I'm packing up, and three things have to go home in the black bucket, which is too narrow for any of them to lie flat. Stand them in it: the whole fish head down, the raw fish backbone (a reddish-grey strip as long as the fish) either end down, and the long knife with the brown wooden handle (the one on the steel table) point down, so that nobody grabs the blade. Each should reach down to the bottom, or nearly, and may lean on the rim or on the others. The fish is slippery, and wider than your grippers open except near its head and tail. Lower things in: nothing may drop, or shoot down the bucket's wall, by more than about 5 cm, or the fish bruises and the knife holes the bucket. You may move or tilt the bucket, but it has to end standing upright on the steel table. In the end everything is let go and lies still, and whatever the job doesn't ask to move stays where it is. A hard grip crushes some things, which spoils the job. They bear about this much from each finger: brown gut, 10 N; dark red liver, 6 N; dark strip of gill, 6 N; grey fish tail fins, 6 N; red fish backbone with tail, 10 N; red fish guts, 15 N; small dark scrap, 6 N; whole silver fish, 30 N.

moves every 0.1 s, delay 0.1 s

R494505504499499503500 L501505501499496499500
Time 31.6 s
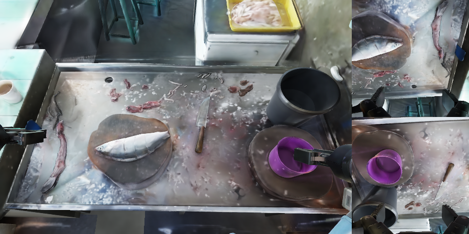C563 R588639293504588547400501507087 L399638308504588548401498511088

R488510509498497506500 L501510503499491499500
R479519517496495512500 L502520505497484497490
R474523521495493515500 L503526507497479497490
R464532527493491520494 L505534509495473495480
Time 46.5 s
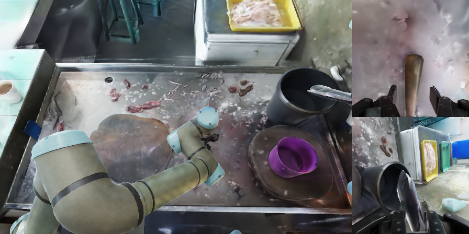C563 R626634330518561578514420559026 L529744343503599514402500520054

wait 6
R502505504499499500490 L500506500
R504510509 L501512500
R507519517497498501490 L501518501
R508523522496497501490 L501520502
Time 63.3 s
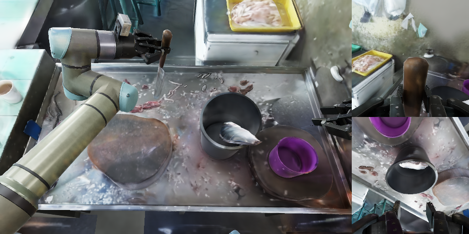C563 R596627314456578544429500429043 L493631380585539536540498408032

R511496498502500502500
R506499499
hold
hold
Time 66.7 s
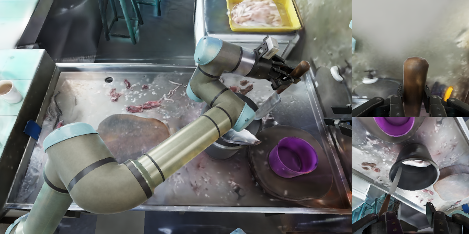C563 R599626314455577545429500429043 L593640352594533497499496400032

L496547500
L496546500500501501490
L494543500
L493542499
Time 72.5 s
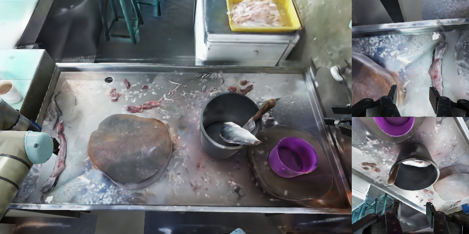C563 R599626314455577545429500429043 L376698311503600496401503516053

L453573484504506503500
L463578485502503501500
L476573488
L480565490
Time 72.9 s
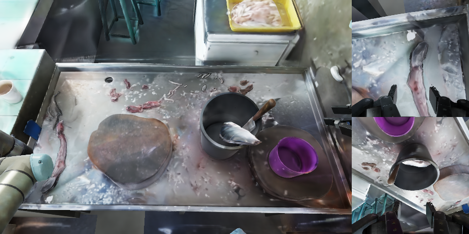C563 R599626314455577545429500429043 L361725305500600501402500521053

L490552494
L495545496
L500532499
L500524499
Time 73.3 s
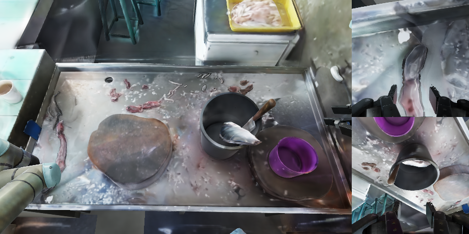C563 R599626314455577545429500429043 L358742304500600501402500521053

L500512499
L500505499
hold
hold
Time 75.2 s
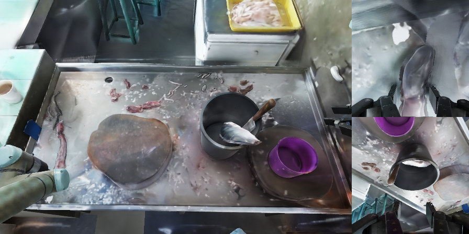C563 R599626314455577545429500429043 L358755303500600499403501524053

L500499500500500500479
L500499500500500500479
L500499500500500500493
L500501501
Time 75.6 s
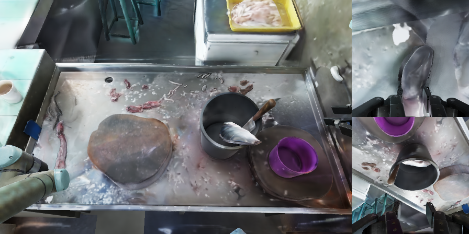C563 R599626314455577545429500429043 L358755302500600499403501524032

hold
hold
hold
hold
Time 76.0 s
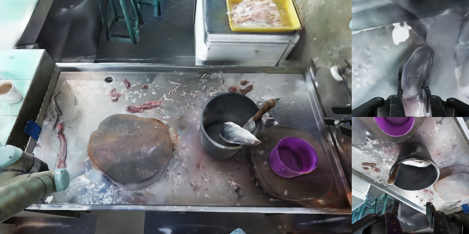C563 R599626314455577545429500429043 L358756303500600499403501524032

hold
L500501500500504500500
L500501500500508500500
L500501500500515500500
L500500500500500500500
L500500500500500500500
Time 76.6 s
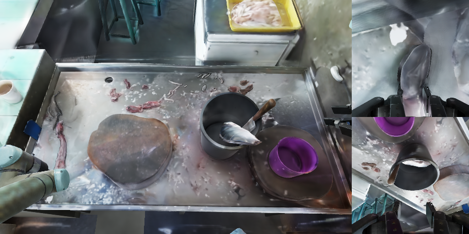C563 R599626314455577545429500429043 L358756303500600500406500535032

L501494498500492500500
L501495498500493500500
L500496499
hold
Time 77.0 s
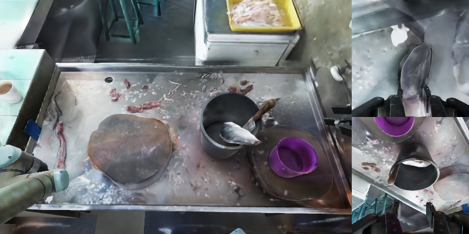C563 R599626314455577545429500429043 L358754302500600500404500528032

hold
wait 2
L500500500500504500500
L500500500500507500500
L500500500500513500500
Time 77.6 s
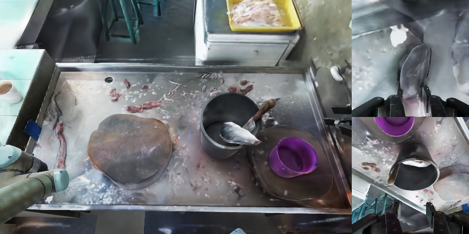C563 R599626314455577545429500429043 L358754302500600499405500532032

L500500500500517500500
L500500500500520500500
L500500500500520500500
L500500500500519500500
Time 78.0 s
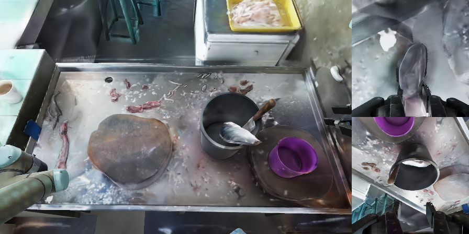C563 R599626314455577545429500429043 L358754302500600499415501553032

L500500500500519500500
L500500500500515500500
L500500501500511500500
L500500501500505500500
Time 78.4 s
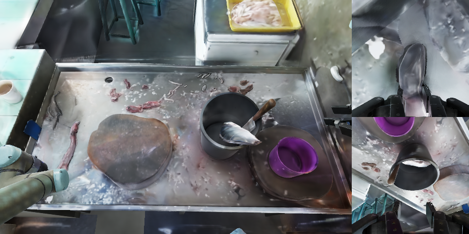C563 R599626314455577545429500429043 L358754302500600499427501569032

hold
hold
hold
L501501500500496500500
L500501500500492500500
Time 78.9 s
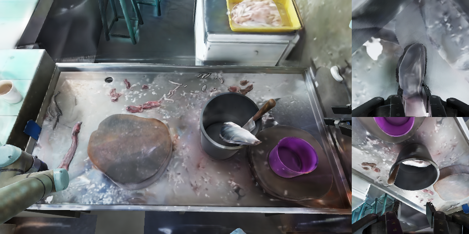C563 R599626314455577545429500429043 L358754302500600499427501569032

L500501500500488500500
L500501499500488500500
L500502499500491500500
L500502499500495500500
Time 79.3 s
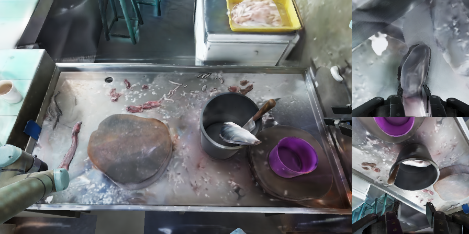C563 R599626314455577545429500429043 L358755303500600500418500557032

L500503499
L500502499
hold
hold
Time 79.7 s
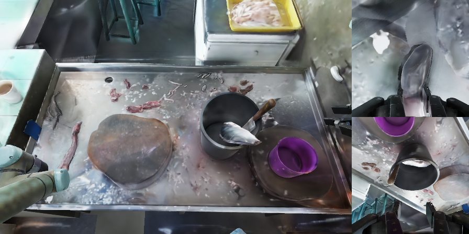C563 R599626314455577545429500429043 L358755303500600500418500557032

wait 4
L500500500500497500500
L500500500500494500500
L500500500500489500500
L500500500501486500500
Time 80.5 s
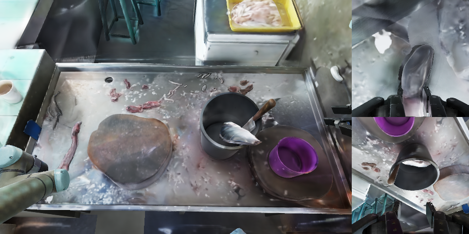C563 R599626314455577545429500429043 L358755302500600499414500551032

L500484500495484503500
L500467499489484505500
L500448501482485508500
L500444500480485508500
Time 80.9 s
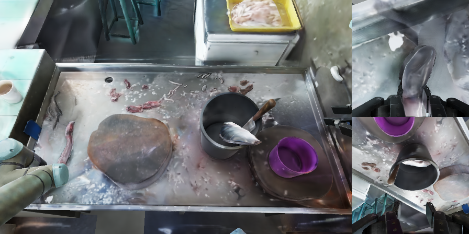C563 R599626314455577545429500429043 L358746301496599487405501533032

L501438502477485507500
L501436502476485506500
L504434504474486506500
L505435504472487505500
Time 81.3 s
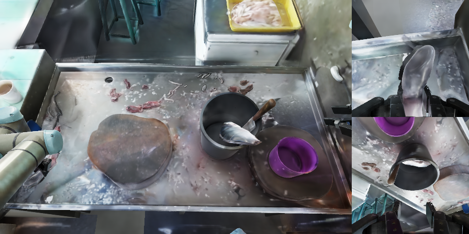C563 R599626314455577545429500429043 L359720302495587452401501512032

L508437507470488504500
L509440508469489503500
L511446510468491502500
L512450511467492501500
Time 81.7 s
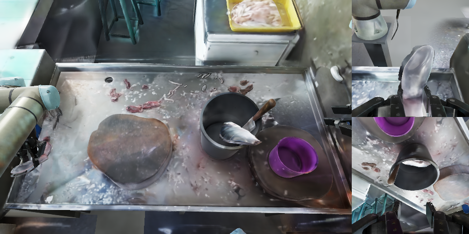C563 R599626314455577545429500429043 L362701304500565424400500500032

L513458512467493500500
L513463513467494500500
L512472512468496499500
L510478511470496498500
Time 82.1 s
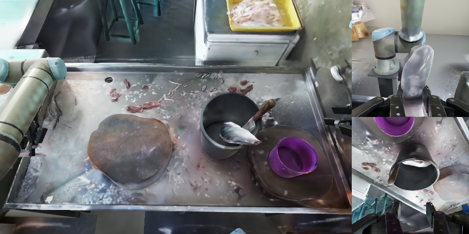C563 R599626314455577545429500429043 L366687308508528404400500492032

L508485508474497498500
L507487507477497498500
L504484505481499499500
L503479504484499499500
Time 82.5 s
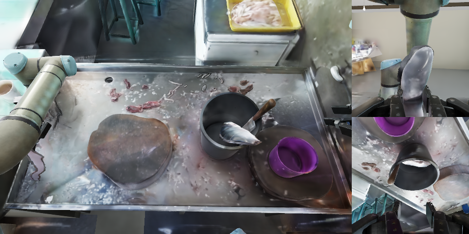C563 R599626314455577545429500429043 L368680311512495401401500488032

L501479502489500499500
L501483501492500499500
L500491500496500500500
L500496500
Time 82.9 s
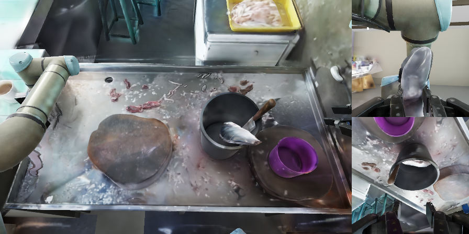C563 R599626314455577545429500429043 L369675311512486402401500488032

hold
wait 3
L500500501500501500500
L501498502500505500500
L501496502500508500500
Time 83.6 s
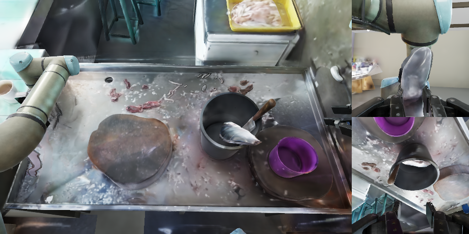C563 R599626314455577545429500429043 L368675311510486402401500490032

L503492504500515500500
L503489505500519500500
L506484508500525500500
L507480509500528500500
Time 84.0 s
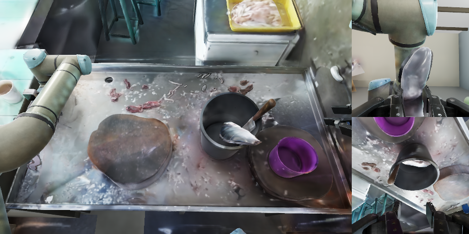C563 R599626314455577545429500429043 L369671314488485402401500512032

L511475513499531500500
L513472515499532500500
L519469519498532501500
L523467520498532501500
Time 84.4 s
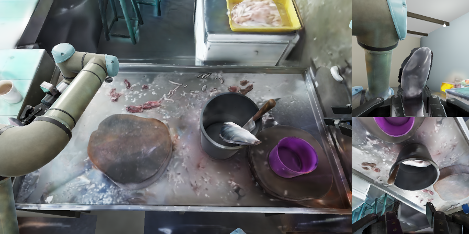C563 R599626314455577545429500429043 L374662319451484414413500550032

L528466523498532502500
L531465524498532502500
L536465525498532503500
L540466525498532504500
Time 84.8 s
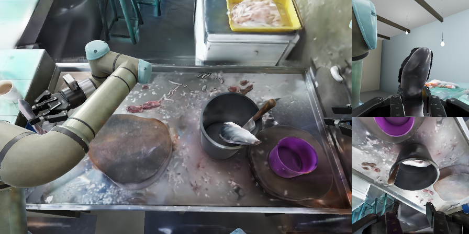C563 R599626314455577545429500429043 L385650329421480442440500580032

L543468525498532505500
L545469525498532505500
L548471524499532505500
L551472524499532505500
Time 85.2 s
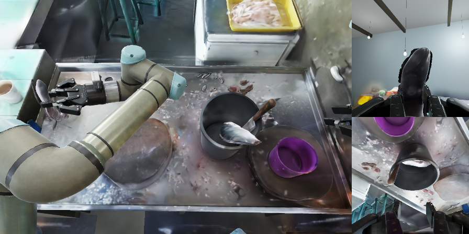C563 R599626314455577545429500429043 L401639338406473478477500597032

L553474523500532505500
L555475523500532505500
L558477521501532505500
L560478520501532505500
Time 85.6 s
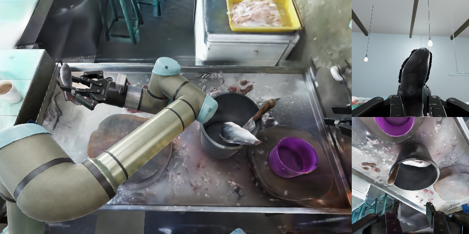C563 R599626314455577545429500429043 L421630348407466517518500598032

L562480519501532505500
L563481518500532504500
L565483516500532504500
L566485515500532504500
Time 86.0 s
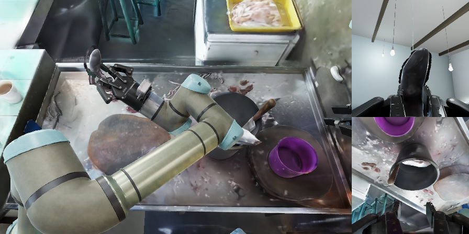C563 R599626314455577545429500429043 L444622355424461552555502583032

L568488513500532504500
L570490512499532504500
L572492510498532503500
L572492508498532502500
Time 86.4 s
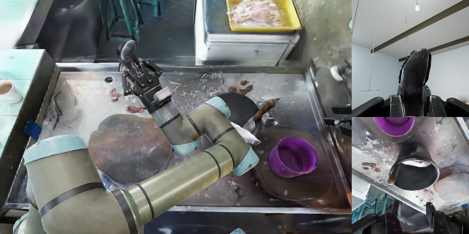C563 R599626314455577545429500429043 L469618361453459578584507554032

L573494505497532502500
L573495503497532502500
L572495500495532502500
L572496498494531502500
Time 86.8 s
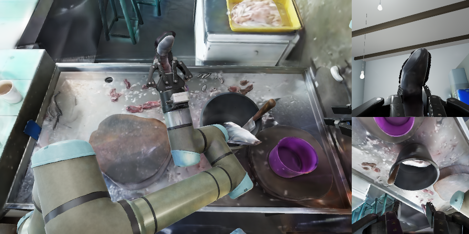C563 R599626314455577545429500429043 L500616363494463593599511511032

L569498495493531502500
L566499493493531503500
L558500492492531504500
L553500491492531506500
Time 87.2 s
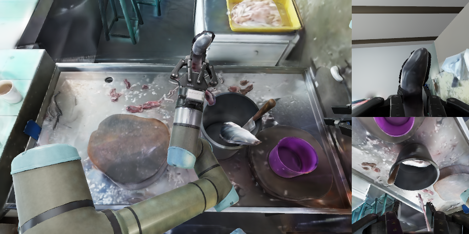C563 R599626314455577545429500429043 L521616362528472592596514476032

L544501491492530506500
L539501491492529507500
L528501493494525507500
L523500493495522506500
